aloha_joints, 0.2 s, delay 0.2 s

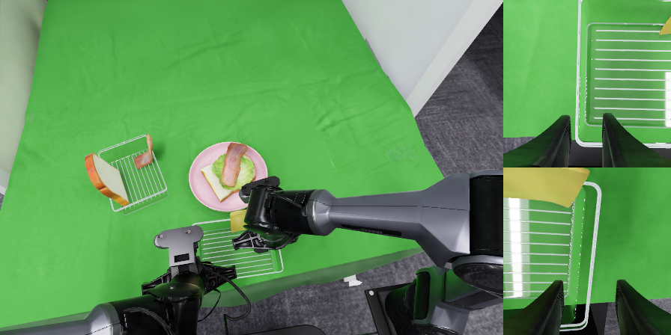R joints 60 101 -58 -11 58 61, 171 -80 85, 7 -15 -99, 8 -99 15, 35. L joints -77 88 -36 35 44 -106, 136 97 86, 40 3 -91, 2 -100 -2, 21. Camera 11 1 692, 49 -8 -87, -17 -99 0
[-1.341, 1.537, -0.630, 0.615, 0.773, -1.852, 0.21, 1.051, 1.764, -1.005, -0.200, 1.018, 1.069, 0.35]

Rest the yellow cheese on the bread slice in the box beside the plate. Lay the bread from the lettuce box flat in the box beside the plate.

[-1.214, 1.470, -0.605, 0.598, 0.749, -1.737, 0.27, 1.029, 1.739, -0.985, -0.194, 0.971, 0.967, 0.36]
